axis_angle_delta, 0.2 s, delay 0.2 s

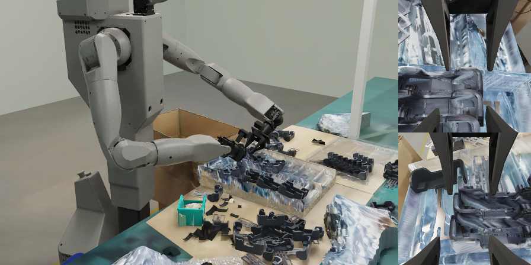R 490 134 112, 14 87 -48, 90 -31 -30, 43. L 521 192 118, -43 -70 -56, -90 32 29, 41. Camera 957 -1721 909, -32 88 -34, 94 34 0

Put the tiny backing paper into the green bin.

right position: -0.2 -1.7 2.4; rotation: 0.93 0.04 -0.36 0.2; gripper: 4.4
left position: 0.6 1.5 1.9; rotation: 1.00 -0.04 0.01 0.5; gripper: 4.2
